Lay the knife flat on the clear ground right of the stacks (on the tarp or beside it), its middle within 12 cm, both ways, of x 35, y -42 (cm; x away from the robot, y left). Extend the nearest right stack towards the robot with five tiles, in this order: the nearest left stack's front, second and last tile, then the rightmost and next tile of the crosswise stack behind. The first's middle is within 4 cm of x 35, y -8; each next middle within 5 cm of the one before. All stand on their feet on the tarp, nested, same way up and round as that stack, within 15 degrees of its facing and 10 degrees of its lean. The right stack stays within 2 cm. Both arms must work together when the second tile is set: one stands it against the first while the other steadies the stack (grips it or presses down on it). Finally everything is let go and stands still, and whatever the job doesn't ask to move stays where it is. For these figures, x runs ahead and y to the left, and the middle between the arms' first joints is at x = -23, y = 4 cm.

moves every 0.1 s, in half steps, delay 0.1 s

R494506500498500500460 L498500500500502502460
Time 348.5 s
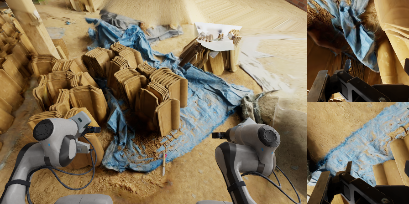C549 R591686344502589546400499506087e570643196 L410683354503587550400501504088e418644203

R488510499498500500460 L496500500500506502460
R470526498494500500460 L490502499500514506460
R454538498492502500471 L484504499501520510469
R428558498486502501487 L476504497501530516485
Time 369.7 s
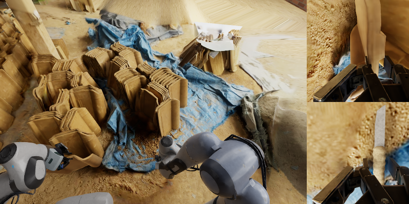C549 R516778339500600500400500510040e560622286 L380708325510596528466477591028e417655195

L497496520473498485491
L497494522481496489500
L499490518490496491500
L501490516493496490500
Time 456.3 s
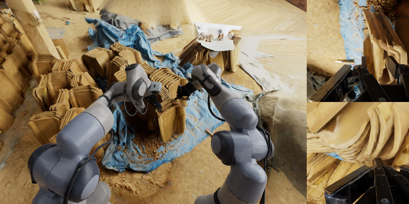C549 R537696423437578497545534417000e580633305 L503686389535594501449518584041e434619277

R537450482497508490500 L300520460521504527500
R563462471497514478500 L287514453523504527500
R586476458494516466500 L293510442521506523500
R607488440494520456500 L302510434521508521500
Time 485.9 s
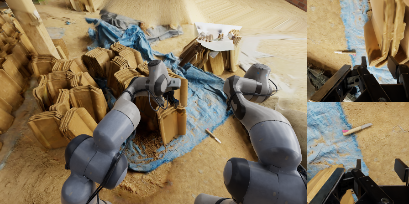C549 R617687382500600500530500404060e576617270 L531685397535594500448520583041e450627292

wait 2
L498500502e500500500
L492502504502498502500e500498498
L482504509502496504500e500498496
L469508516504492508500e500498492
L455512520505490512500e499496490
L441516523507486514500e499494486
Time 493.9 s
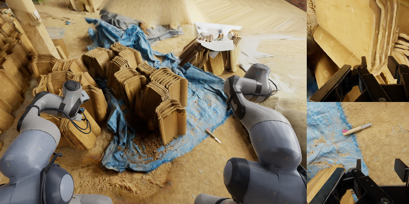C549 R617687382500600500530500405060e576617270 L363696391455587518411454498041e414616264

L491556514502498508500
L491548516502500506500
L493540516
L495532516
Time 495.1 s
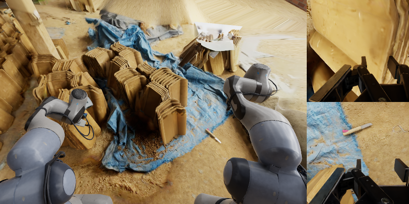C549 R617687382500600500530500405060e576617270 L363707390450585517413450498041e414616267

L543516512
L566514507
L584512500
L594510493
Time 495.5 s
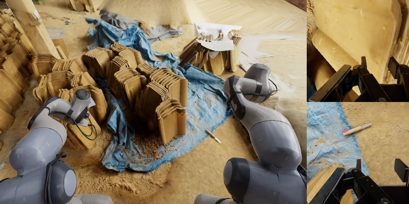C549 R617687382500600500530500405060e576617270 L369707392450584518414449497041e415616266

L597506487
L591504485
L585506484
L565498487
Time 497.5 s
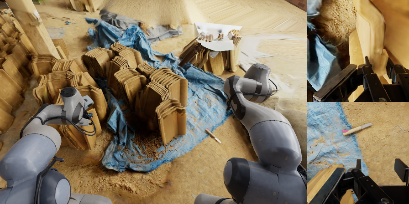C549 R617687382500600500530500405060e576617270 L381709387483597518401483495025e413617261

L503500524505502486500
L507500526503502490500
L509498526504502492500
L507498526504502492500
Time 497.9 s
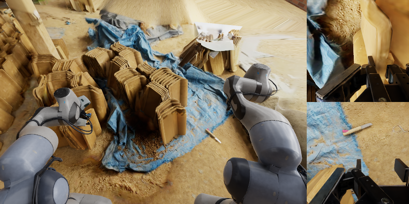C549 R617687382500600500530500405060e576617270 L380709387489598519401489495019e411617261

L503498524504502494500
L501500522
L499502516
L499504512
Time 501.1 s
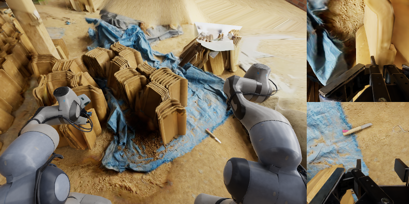C549 R617687382500600500530500405060e576617270 L381709390492598520400492496009e411617263

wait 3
L498490498
L500480498
L504456498500498498492
L506430502
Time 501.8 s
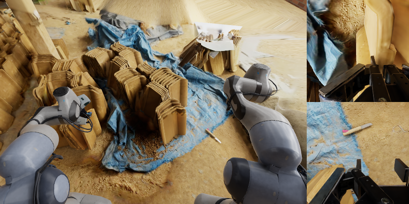C549 R617687382500600500530500405060e576617270 L382709389492598519400493496009e411617262

L504398494502500494492
L500366492506502492492
L495334474509504488492
L492312456513508485492
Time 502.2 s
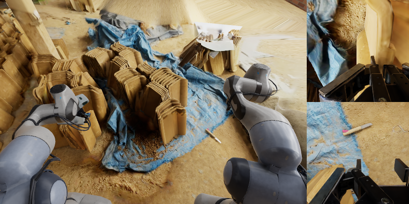C549 R617687382500600500530500405060e576617270 L382702381495599512400496496009e410617256

L533328448513520483492
L577352444513530483492
L630394461511536485492
L669428477511540487492
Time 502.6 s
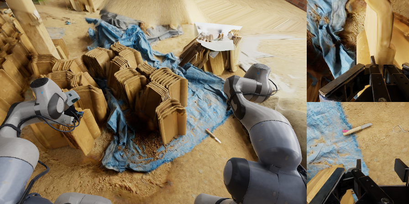C549 R617687382500600500530500405060e576617270 L386685370502599512400502505009e409619245

L690452492511542489492
L694464496511542489492
L690464494509540488492
L682460493509540488492
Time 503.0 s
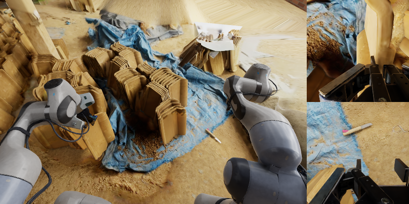C549 R617687382500600500530500405060e576617270 L416683362509599509404506528009e407622237

L680456489509540488492
L680454489509540486492
L682456487509538486492
L684462487509534486492
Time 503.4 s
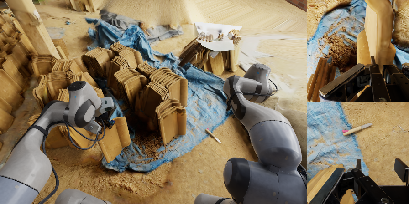C549 R617687382500600500530500405060e576617270 L438684357512599506411508545009e405623236

L684468487509532486492
L686476491509530486492
L690480496509528486492
L694484500507526486492
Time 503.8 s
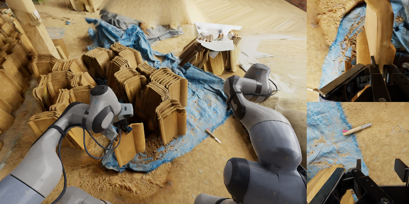C549 R617687382500600500530500405060e576617270 L462686349514599503421509561009e404622238

L701486506505526486492
L705486512503524486492
L710484533501520486492
L713482557501516486492
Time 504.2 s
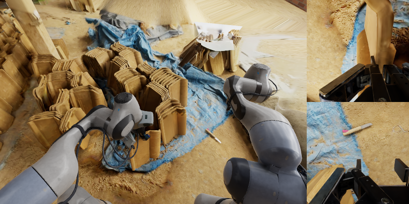C549 R617687382500600500530500405060e576617270 L489691342515599501433509574009e409619246

L711482591501510486492
L710484615501504486492
L709488632501500486492
L707490638499500486492
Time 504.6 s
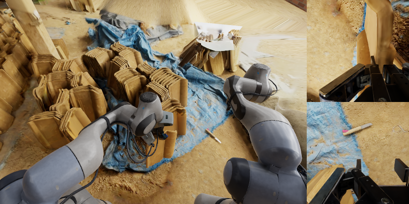C549 R617687382500600500530500405060e576617270 L510695348516599500438510578009e419617260

L699492636501500486492
L691494634501500488492
L655498638503498490492
L621500644504496492492
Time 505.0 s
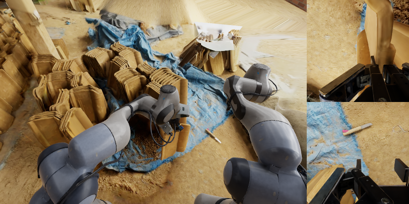C549 R617687382500600500530500405060e576617270 L533699362518598498441513579009e435619279

L579500640506496492492
L547498634504494494492
L526492617504496494492
L517486601504498494492
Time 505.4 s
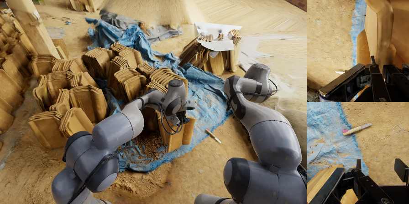C549 R617687382500600500530500405060e576617270 L542704378519598498440513579009e445626293

L520480579506500494492
L525478561506500494492
L528476543506500494492
L530474533504500494492
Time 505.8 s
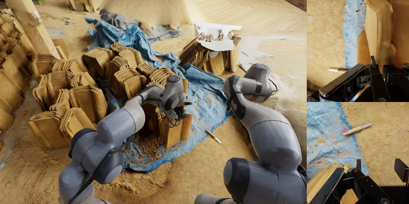C549 R617687382500600500530500405060e576617270 L540706386519598498439513578009e447629298

L528474531504502494492
L527474529504502494492
L530476531506500494492
L530478531506500494492
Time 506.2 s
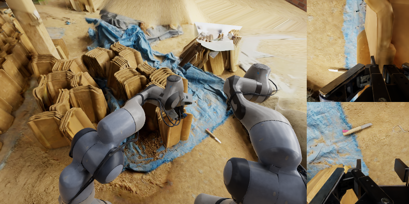C549 R617687382500600500530500405060e576617270 L540705386519598498439513578009e448629299

L527478529506500494492
L523480525506500494492
L519480519504500496492
L513484511
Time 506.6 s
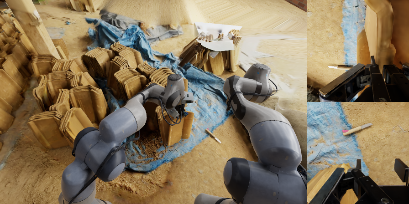C549 R617687382500600500530500405060e576617270 L543704389520598499440513579009e449631300

L506488504
L500496498
L496500494
L494502494
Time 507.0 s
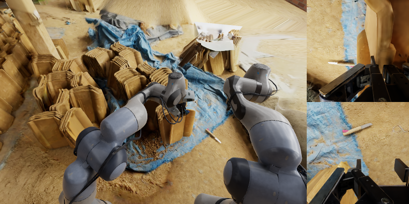C549 R617687382500600500530500405060e576617270 L545702391521598500440513579009e450631301

L494502494
L496502494
L498500496
L498500496
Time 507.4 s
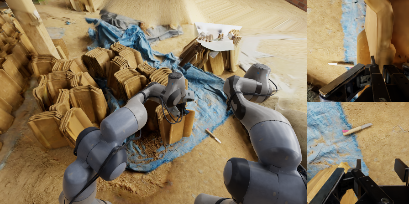C549 R617687382500600500530500405060e576617270 L544703390521598500440513579009e450631301

L498500496
L498502494
L496502494
L494504492496500502492
L492504490496502504492
L492504492494502504492
L492502494494502506492
L490506507496502504492
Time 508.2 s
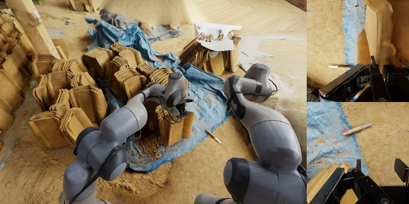C549 R617687382500600500530500405060e576617270 L543704389519598498440514579009e450631301

L489510517
L489514529
L488520535
L494522532
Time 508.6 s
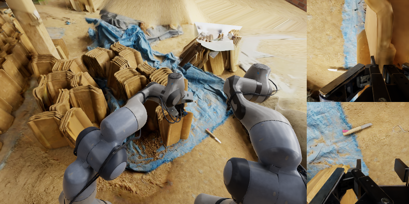C549 R617687382500600500530500405060e576617270 L541705389517598496440514579009e450632301

L497522528
L505520522
L507520520
L505518518
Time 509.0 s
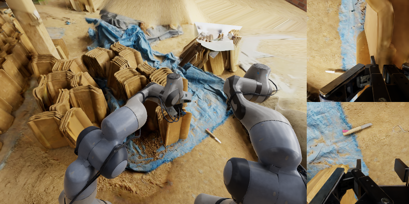C549 R617687382500600500530500405060e576617270 L539708391517598496440514579009e450632303

L505518516
L505518514
L503518514
L503518512
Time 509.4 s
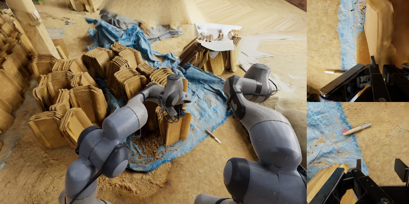C549 R617687382500600500530500405060e576617270 L540710392517598496440514579009e450633303

L503520512
L501522510
L501526510
L501526510
L501526510
L500526508
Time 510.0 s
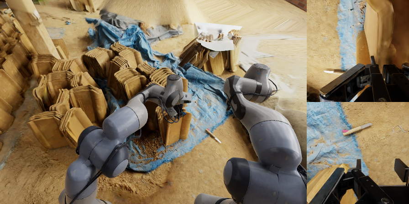C549 R617687382500600500530500405060e576617270 L540710392517598496440513579009e450633303

L500526508
L500526508
L500526508
L498526506
L496524502
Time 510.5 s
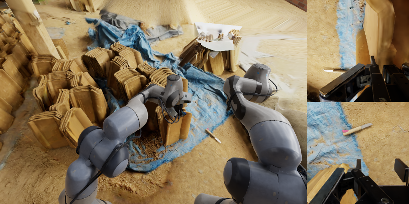C549 R617687382500600500530500405060e576617270 L541710393518598497440513579009e450633304

L496524498
L496522494
L496522492
L495520490496502504492
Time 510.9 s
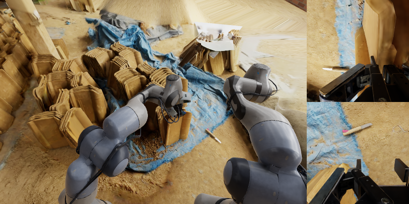C549 R617687382500600500530500405060e576617270 L541711394519598498440513579009e450634304

L495520490496502504492
L495516490496502504514
L496512492496502504509
L496504494496502504509
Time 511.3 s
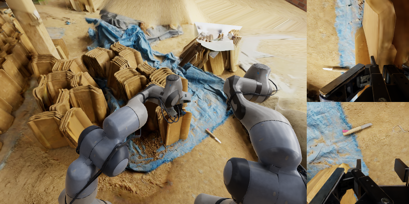C549 R617687382500600500530500405060e576617270 L541711394519598498440513579018e450634304

L498496496
L502486498
L504478498
L504468500
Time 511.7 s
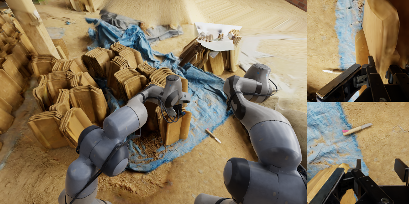C549 R617687382500600500530500405060e576617270 L540711394518598497441514579018e450634304

L504462500
L504454502
L504448500
L504436500
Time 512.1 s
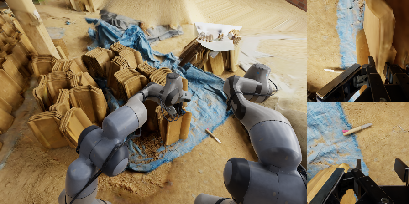C549 R617687382500600500530500405060e576617270 L540707394518598496441514580018e450634304

L502426498
L477426477
L450428459
L408438433
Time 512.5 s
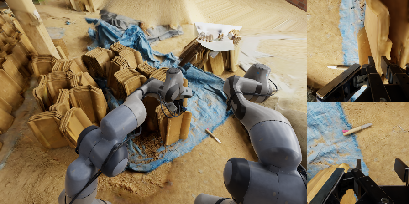C549 R617687382500600500530500405060e576617270 L539699393518598496442514580018e449632303

L375448412
L342464416502488506523
L320476429505480510523
L311486456511472513522
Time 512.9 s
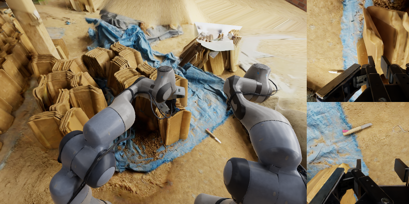C549 R617687382500600500530500405060e576617270 L521691384516599496439513578031e438623290

L309496480513468515509
L310502498517466519500
L314502503517464521500
L318500507517464521500
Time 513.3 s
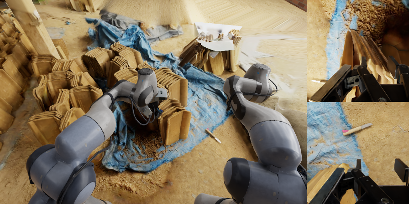C549 R617687382500600500530500405060e576617270 L493691383508600503428504569041e427618277

L320496507517464519500
L320494509519464519500
L318492509519462519500
L320492509519462519500
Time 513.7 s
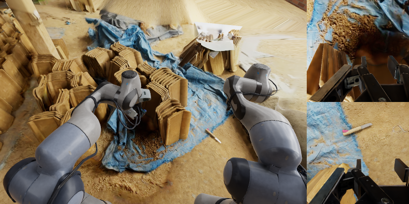C549 R617687382500600500530500405060e576617270 L469692385499600508419495558041e422616269

L320490509519464519500
L322490509519464519500
L322490509519464519500
L324490509519464519500
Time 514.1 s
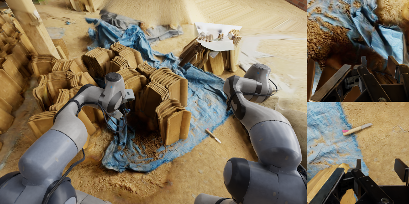C549 R617687382500600500530500405060e576617270 L438692387487598514411482541041e418616262

L324488511519464519500
L326488511519466521500
L326488513519466521500
L326488513519466521500
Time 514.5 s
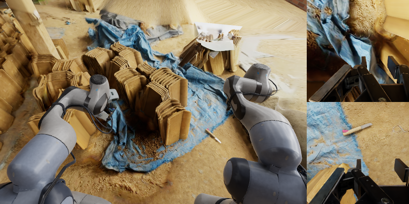C549 R617687382500600500530500405060e576617270 L415692388477596516408473527041e416616259

L326486513519466519500
L333488515519466519500
L339490516517466519500
L357504515515474515500
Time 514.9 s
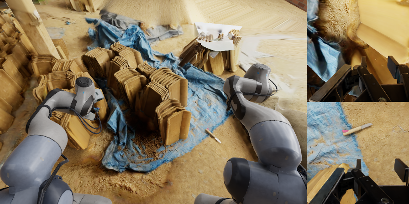C549 R617687382500600500530500405060e576617270 L389692389466592518407464510041e415617258

L371518519511480513500
L393532517508488510500
L407538517506492508500
L427534516504496508500
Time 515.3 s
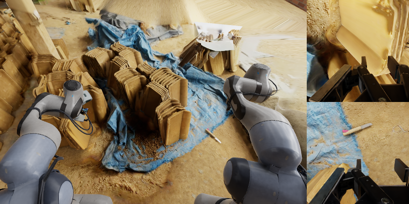C549 R617687382500600500530500405060e576617270 L368696389461590518408460500041e415616261

L439528515502498508500
L453516514502500508500
L463506514502500506500
L473498513502500506500
